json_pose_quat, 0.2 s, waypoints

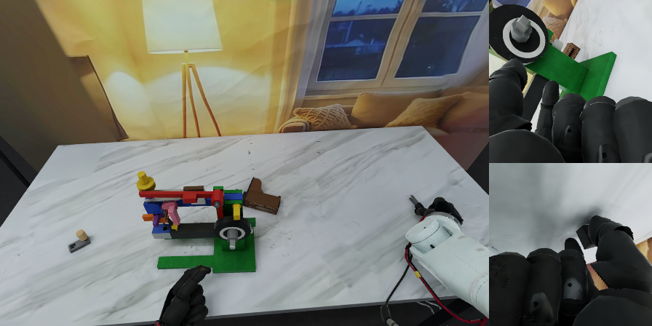R 544 -572 14, 84 9 -53, -10 100 2, 22, tips 17 -129 200, 26 -145 197, -1 -111 118, 8 -116 107, 22 -114 97. L 334 82 119, 72 -54 45, 47 -10 -88, 29, tips -14 137 198, -4 163 191, -10 125 107, -2 127 93, 8 125 80. Camera 77 -4 704, 72 -1 -70, -4 -100 -2
{"right": {"position": [0.544, -0.572, 0.014], "rotation": [0.482, -0.038, 0.875, 0.031], "gripper": 0.022, "thumb": [0.017, -0.129, 0.200], "index": [0.026, -0.145, 0.197], "middle": [-0.001, -0.111, 0.118], "ring": [0.008, -0.116, 0.107], "little": [0.022, -0.114, 0.097]}, "left": {"position": [0.334, 0.082, 0.119], "rotation": [0.455, -0.187, 0.492, -0.718], "gripper": 0.029, "thumb": [-0.014, 0.137, 0.198], "index": [-0.004, 0.163, 0.191], "middle": [-0.010, 0.125, 0.107], "ring": [-0.002, 0.127, 0.093], "little": [0.008, 0.125, 0.080]}}

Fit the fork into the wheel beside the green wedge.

{"right": {"position": [0.551, -0.568, 0.016], "rotation": [0.481, -0.037, 0.875, 0.034], "gripper": 0.000, "thumb": [0.021, -0.134, 0.197], "index": [0.028, -0.139, 0.193]}, "left": {"position": [0.333, 0.083, 0.120], "rotation": [0.456, -0.185, 0.492, -0.718], "gripper": 0.031, "index": [-0.004, 0.163, 0.190]}}
